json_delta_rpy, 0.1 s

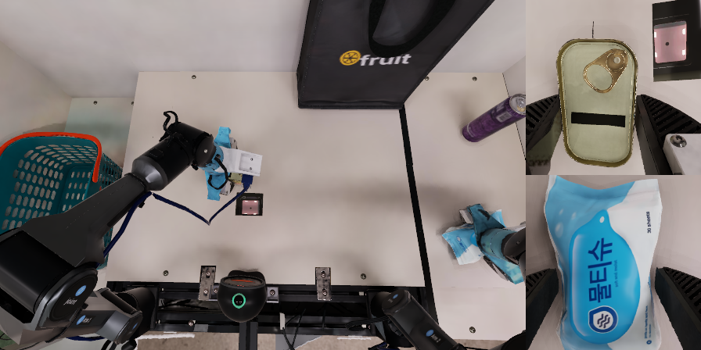R 159 -513 178, 16 -34 -93, -92 -39 -2, 83. L 319 82 187, 11 -17 -98, -98 14 -14, 57. Camera 118 -10 844, 28 2 -96, 1 -100 -1

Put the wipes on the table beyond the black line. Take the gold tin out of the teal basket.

{"right": {"rotation": {"roll": -0.2, "pitch": -0.2, "yaw": -0.3}, "grip": 1.00}, "left": {"position": {"x": 0.2, "y": -0.5, "z": 0.2}, "rotation": {"roll": -0.2, "pitch": -0.1, "yaw": 0.0}, "grip": 0.82}}
